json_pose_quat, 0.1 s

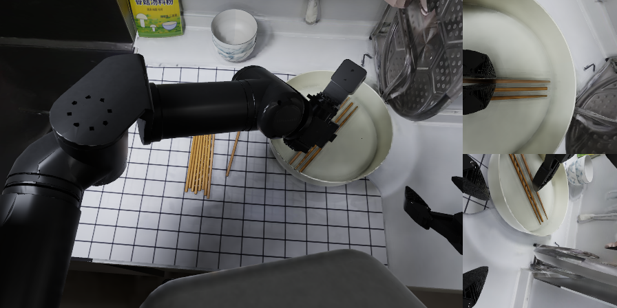R 379 -343 128, 79 21 -57, 27 -96 2, 92. L 526 -162 53, 45 -34 -83, -61 -79 0, 6. Camera 147 28 771, 37 3 -93, 8 -100 0
{"right": {"position": [0.379, -0.343, 0.128], "rotation": [0.053, -0.878, -0.126, -0.460], "gripper": 0.092}, "left": {"position": [0.526, -0.162, 0.053], "rotation": [0.094, 0.904, -0.310, 0.278], "gripper": 0.006}}

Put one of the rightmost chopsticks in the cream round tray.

{"left": {"position": [0.525, -0.163, 0.046], "rotation": [0.098, 0.905, -0.308, 0.277], "gripper": 0.000}}
